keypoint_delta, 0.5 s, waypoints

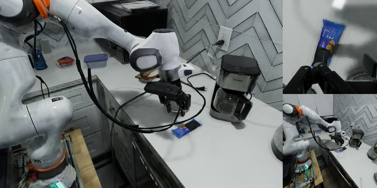R 135 524 595, 20 97 -11, -75 22 62, 64. Camera 602, -1 58 81, 100 2 0

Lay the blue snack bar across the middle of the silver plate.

R579495466440524498461487553
